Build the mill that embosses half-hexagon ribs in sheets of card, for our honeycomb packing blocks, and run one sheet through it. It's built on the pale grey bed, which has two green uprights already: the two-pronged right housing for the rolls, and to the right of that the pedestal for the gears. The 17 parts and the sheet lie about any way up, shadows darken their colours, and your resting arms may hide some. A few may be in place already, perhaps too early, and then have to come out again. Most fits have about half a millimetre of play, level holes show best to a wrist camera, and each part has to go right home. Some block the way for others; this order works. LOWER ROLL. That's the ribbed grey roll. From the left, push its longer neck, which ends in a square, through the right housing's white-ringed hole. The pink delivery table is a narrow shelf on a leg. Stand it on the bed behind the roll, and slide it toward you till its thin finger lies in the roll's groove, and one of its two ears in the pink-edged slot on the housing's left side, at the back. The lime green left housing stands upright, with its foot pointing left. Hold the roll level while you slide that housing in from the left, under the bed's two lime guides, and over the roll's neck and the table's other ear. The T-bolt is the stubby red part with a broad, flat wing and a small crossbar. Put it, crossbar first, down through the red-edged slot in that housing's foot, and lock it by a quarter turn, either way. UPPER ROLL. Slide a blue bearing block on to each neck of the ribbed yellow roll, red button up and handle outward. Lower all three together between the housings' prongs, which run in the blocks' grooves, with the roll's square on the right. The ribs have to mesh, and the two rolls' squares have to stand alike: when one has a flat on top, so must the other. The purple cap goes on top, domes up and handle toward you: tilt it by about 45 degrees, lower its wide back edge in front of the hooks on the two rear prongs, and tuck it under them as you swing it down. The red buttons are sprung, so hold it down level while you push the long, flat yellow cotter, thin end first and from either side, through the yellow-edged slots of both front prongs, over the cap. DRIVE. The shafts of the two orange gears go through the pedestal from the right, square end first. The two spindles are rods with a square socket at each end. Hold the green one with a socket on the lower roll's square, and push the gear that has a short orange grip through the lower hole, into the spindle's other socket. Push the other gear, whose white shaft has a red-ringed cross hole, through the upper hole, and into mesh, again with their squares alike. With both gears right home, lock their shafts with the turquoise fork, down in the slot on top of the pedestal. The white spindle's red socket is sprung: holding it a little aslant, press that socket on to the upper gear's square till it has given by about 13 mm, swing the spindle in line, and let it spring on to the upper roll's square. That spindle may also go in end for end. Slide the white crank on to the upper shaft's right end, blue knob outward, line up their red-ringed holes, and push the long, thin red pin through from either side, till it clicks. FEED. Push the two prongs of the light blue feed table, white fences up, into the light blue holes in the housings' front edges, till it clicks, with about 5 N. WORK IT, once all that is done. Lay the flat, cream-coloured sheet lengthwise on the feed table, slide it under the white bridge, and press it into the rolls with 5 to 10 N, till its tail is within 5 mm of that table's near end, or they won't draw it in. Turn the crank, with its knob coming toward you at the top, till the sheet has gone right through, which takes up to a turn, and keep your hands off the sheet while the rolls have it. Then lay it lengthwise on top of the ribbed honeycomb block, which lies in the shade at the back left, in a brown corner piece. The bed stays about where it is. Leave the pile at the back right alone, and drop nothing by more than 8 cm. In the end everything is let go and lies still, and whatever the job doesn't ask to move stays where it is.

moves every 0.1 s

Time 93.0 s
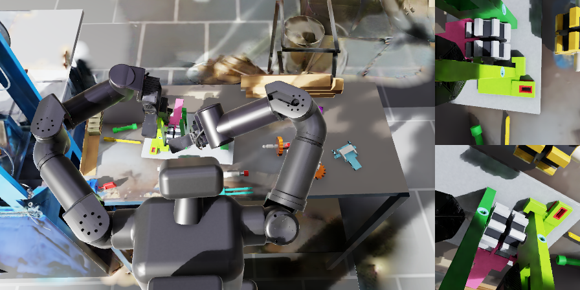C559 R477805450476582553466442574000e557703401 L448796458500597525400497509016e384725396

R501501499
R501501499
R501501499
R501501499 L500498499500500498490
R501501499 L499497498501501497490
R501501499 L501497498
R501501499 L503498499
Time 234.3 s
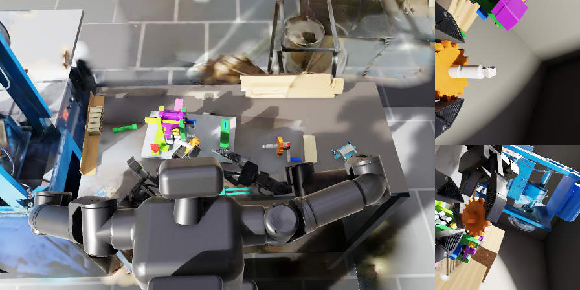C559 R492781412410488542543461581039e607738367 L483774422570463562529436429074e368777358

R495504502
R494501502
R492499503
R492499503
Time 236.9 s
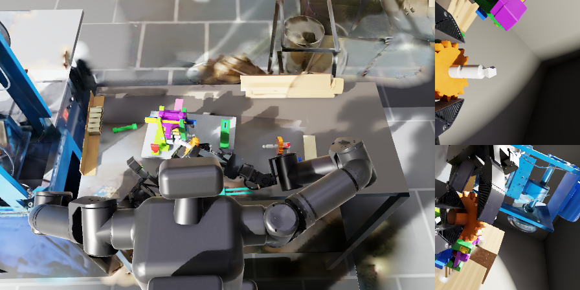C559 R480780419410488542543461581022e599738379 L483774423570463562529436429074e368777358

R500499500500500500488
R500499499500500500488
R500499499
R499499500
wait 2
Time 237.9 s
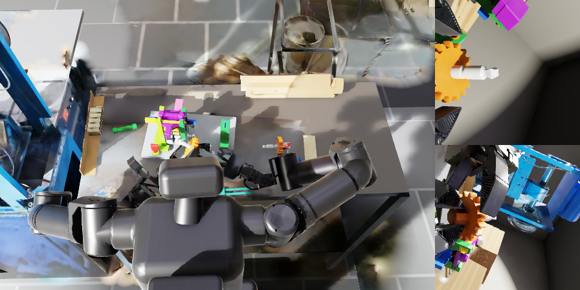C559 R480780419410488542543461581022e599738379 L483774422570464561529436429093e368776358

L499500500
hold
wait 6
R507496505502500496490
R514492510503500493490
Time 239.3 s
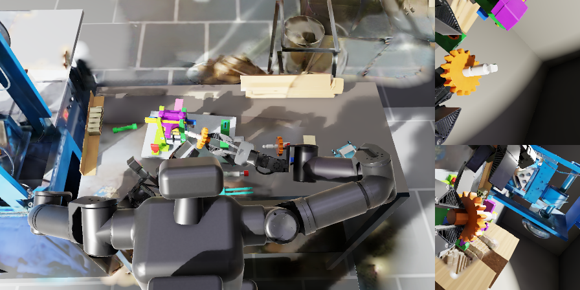C559 R491775427409505542533448578022e609731361 L483774422570465561530436429094e367775358

R527479521504503489490 L496487496499502505500
R525479520504504490490 L494485497500503505500
R525477520504504490490 L491478495500503508500
R527481521502504489490 L489470491500505512500
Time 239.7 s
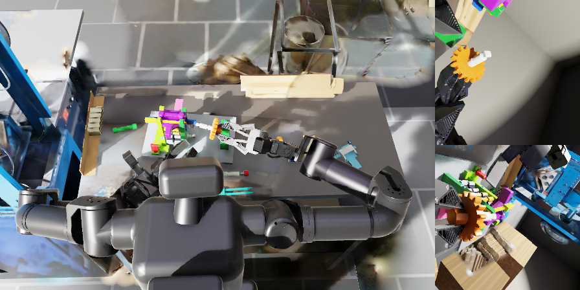C559 R502771434413520545526441576022e613738344 L481769419577474558532437429094e360765354

R526479521503505491490 L486467492500504512500
R527484518501506490490 L484465495501504512500
R530490517498506489490 L483466495500504512500
R528490516499506491490 L482464496502504511500
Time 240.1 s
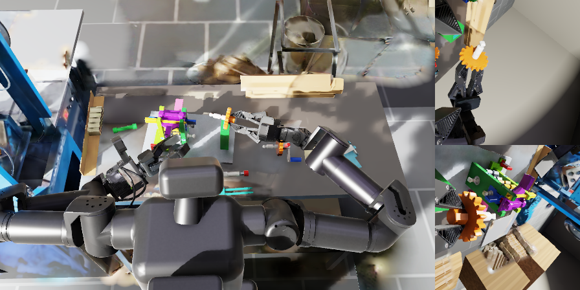C559 R513767441421534551522438575022e613744337 L476758416584489553537441428094e351745342

R529495515497506492490 L479469502502504512492
R532501514494507492490 L474472509502504513492
R531501514494507493490 L474473511503503512493
R530503512492506496490 L473480517503503512489
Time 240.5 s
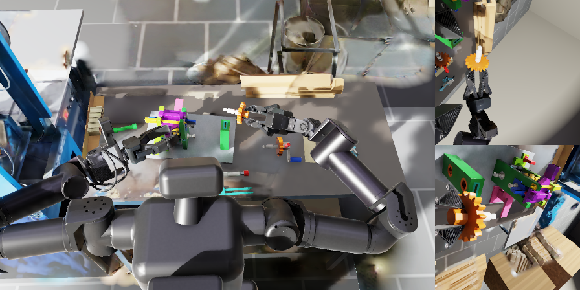C559 R526768447430547554522443579022e613743337 L467750419588504547542447426086e350732330

R532506512489506498490 L472487521502504513491
R532508512489505498490 L473489523502504512493
R531509510489503500490 L474490523502504511490
R533511508488502503490 L475493524500505511492
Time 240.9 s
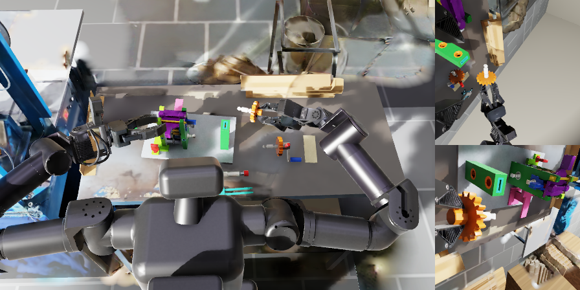C559 R538771450433556549526456586022e613741339 L457749427589520541546454424075e350731332

R531512508489501503490 L477494523500504511494
R522521502489499504490 L477493524501505511490
R514530495488497506490 L475494524500506512491
R511532493488498506490 L478492524500504510493
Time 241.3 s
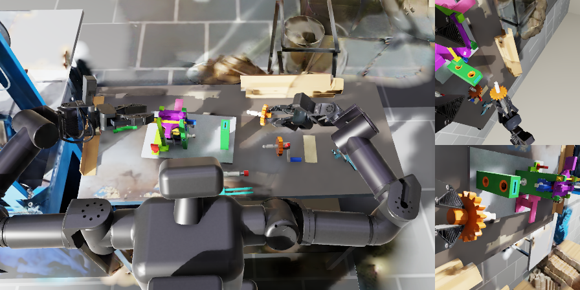C559 R546779450428558538526472592022e613737342 L446749436586537534548461421064e350732343

R501533492489497505490 L480492522501504509490
R490534491489495506490 L478495522500505511492
R488535490489494506490 L480493522500505510494e510504539
R488536490490493505490 L481491522500506510490e513502540
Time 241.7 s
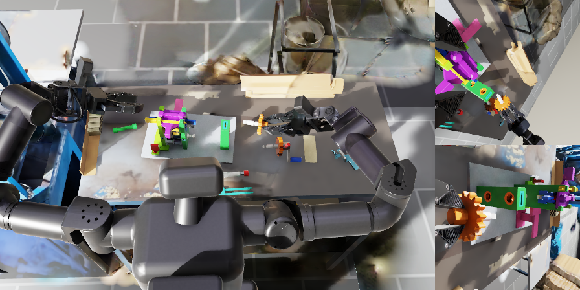C559 R542789448420555525521486597022e612732351 L436749445581551529549469418055e354733356

R485538489490492505490 L479496523498506511491
R486537489491492505490 L482496521499505510493
R488535489492494503490 L483493521500505510490
R488532491494496502490 L478496522499505512491
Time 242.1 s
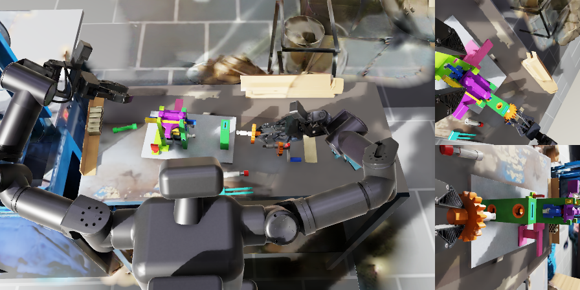C559 R536801445415551512512497599022e608728364 L426750455573564522548475416044e359730369

R488525492495496502490 L482495520499505510494
R492519495497498501490 L482500519499505510491
R494514498 L478507521499505512493
R495509499 L481507518499505511495
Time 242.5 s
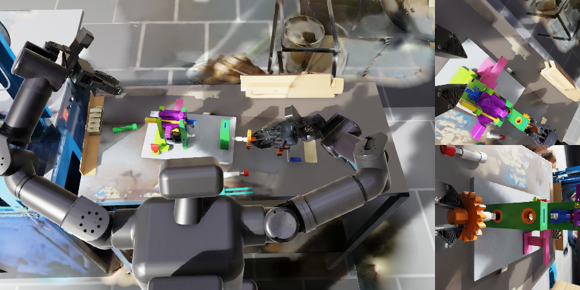C559 R533808444414550509510500600022e605730370 L417752463563576516545481413035e365725377

R496505499 L485515514499505511500
R499502499 L485524512499505513500
L488525508498504511500
L493527504498505511500
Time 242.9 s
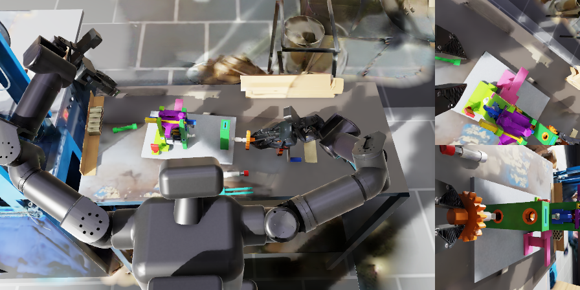C559 R532808443414550508510500600022e605730370 L411761468550586511542487410034e368724381

L495531501498505512500
L498530499498505511500
L498532498498505511500
L498536498498505512500
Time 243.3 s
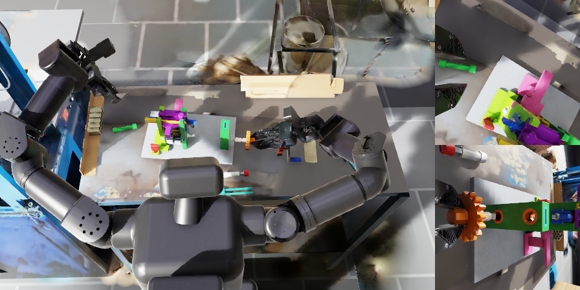C559 R532808443414550508510500600022e605730370 L409773468536593507538492408034e370725384

L499534497498505511500
L499533497498505512500
L498535498498505513500
L500533497497505511500
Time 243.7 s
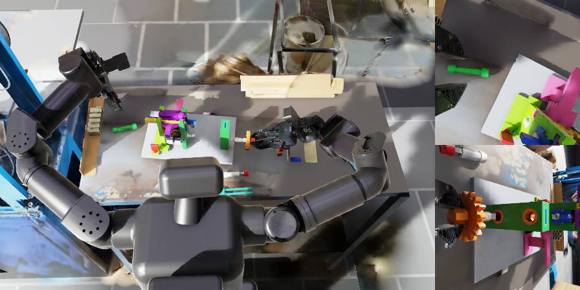C559 R532808443414550508510500600022e605730370 L408787468520598503533496406034e373727387

L499534497497505511500
L498534498498505512500
L500532497498505511500
L501519497499503506500
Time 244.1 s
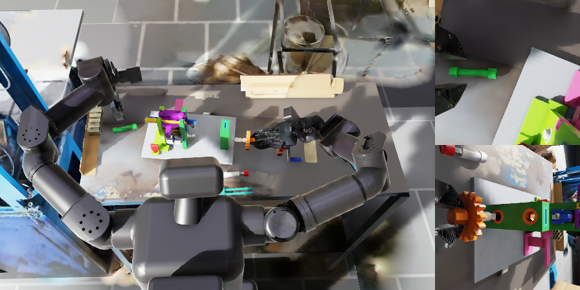C559 R532808443414550508510500600022e605730370 L407799467505600500527499404034e376729390

L500515498499502503500
L499515499
L499516498499501502500
L499514498499501502500
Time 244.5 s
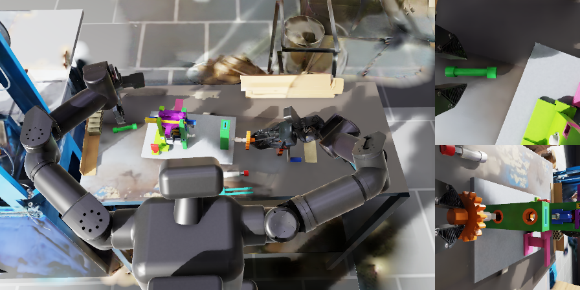C559 R532808443414550508510500600022e605730370 L407804467502600500525499403034e377731391

L500511499
L500508499500500502500
L500507499
L501508499
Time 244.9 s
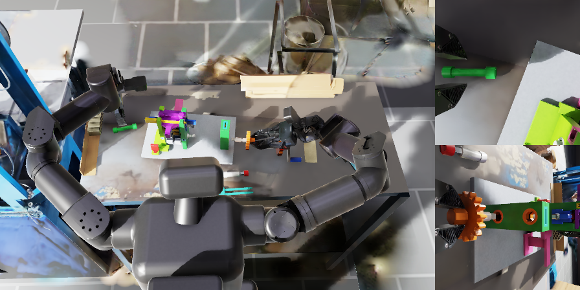C559 R532808443414550508510500600022e605730370 L407808467500600500525500403034e377732391

L500508499
L500507499
L500504499
L501502499
